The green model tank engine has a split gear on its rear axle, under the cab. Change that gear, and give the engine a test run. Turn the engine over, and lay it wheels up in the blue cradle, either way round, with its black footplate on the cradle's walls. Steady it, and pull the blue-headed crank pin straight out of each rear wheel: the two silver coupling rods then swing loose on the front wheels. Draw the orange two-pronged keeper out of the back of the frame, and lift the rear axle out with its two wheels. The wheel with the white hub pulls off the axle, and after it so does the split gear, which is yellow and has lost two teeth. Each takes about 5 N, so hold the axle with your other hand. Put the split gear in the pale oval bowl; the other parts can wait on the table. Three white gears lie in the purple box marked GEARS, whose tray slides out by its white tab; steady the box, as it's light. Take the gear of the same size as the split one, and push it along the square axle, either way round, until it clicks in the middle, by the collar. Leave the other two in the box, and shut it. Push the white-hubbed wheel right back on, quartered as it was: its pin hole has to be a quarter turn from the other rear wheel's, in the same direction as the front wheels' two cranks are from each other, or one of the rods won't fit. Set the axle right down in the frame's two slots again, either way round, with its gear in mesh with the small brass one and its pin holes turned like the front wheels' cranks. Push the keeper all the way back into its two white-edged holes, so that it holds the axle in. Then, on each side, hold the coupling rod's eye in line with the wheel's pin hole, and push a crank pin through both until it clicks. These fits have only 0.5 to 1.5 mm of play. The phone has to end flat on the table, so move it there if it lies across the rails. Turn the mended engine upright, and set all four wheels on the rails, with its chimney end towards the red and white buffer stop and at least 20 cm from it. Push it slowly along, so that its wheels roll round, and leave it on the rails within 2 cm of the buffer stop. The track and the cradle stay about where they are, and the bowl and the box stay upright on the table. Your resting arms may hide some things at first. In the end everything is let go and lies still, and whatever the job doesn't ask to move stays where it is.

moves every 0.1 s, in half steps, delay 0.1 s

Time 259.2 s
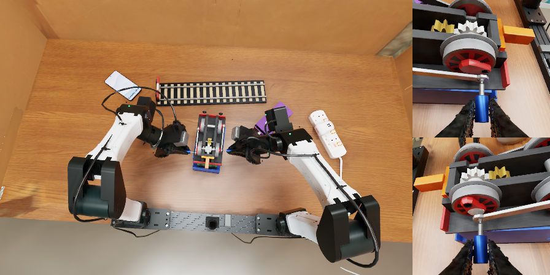C572 R522690298420560499512517598011 L487694298576561479487482403011

hold
hold
hold
hold
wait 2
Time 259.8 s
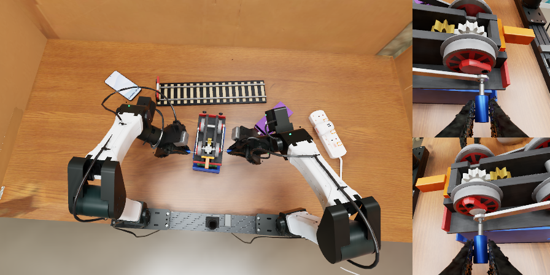C572 R522690298420560499512517598011 L487693298576561479487482403011

R498498498 L498498502
R500496498 L496496502
R500494498 L496494502
R500492500 L496494502
R500490502 L498496502
